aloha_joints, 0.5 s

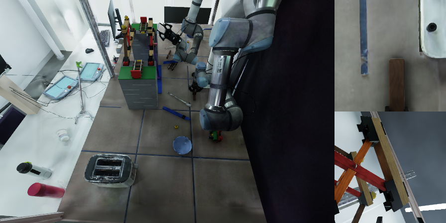R joints 19 -42 74 63 35 -116, 501 -102 453, 76 18 62, -53 -39 76, 48. L joints -5 -101 -117 -98 -92 3, 163 208 21, 1 0 -100, -100 1 -1, 20. Camera 384 1118 1019, 2 -57 -82, -100 -5 1
[-0.084, -1.758, -2.046, -1.717, -1.607, 0.059, 0.22, 0.323, -0.727, 1.290, 1.092, 0.609, -2.032, 0.55]

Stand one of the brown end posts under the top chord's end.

[-0.089, -1.749, -2.131, -1.638, -1.610, 0.062, 0.00, 0.323, -0.727, 1.290, 1.092, 0.609, -2.032, 0.55]
